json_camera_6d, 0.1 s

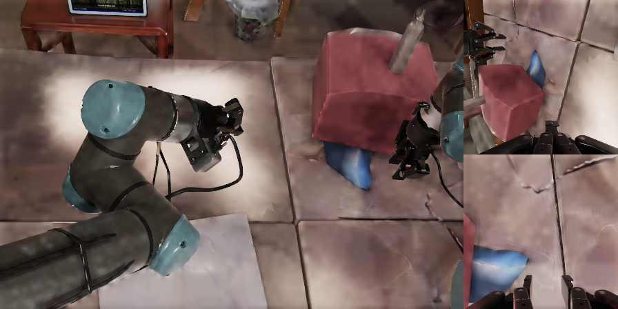R 372 30 910, -12 57 81, -6 81 -58, 38. L 8 -50 774, 54 3 84, -72 54 44, 0. Camera 868, 11 -59 -80
{"right": {"position": [0.372, 0.030, 0.910], "rotation": [0.990, 0.122, 0.065, -0.061, 0.809, -0.584], "gripper": 0.038}, "left": {"position": [0.008, -0.050, 0.774], "rotation": [0.438, 0.844, -0.311, -0.720, 0.536, 0.442], "gripper": 0.000}}

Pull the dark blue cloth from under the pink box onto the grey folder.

{"right": {"position": [0.366, 0.047, 0.986], "rotation": [0.994, 0.062, 0.087, 0.002, 0.807, -0.590], "gripper": 0.038}, "left": {"position": [0.111, -0.056, 0.835], "rotation": [0.500, 0.777, -0.382, -0.571, 0.628, 0.529], "gripper": 0.000}}
